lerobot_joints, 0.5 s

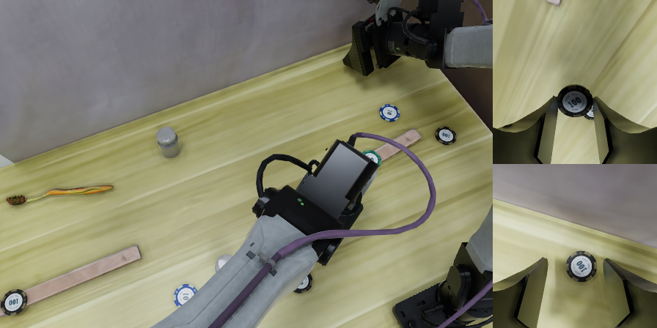R joints -21 116 67 8 -31 -23, 487 -362 41, 79 25 -56, 29 -96 -2, 62. L joints -62 101 69 -32 -1 -1, 182 -82 71, 22 -38 -90, -87 -49 -1, 39. Camera 56 80 702, 40 -18 -90, -41 -91 0
{"right_j1.pos": -20.6, "right_j2.pos": 116.4, "right_j3.pos": 66.9, "right_j4.pos": 8.4, "right_j5.pos": -30.8, "right_j6.pos": -22.9, "right_grip.pos": 71, "left_j1.pos": -62.1, "left_j2.pos": 101.1, "left_j3.pos": 69.5, "left_j4.pos": -32.3, "left_j5.pos": -1.0, "left_j6.pos": -1.4, "left_grip.pos": 45}

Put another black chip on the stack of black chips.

{"right_j1.pos": -20.6, "right_j2.pos": 116.4, "right_j3.pos": 66.9, "right_j4.pos": 8.4, "right_j5.pos": -30.8, "right_j6.pos": -22.9, "right_grip.pos": 71, "left_j1.pos": -65.4, "left_j2.pos": 87.4, "left_j3.pos": 55.9, "left_j4.pos": -29.8, "left_j5.pos": -2.3, "left_j6.pos": -4.0, "left_grip.pos": 30}
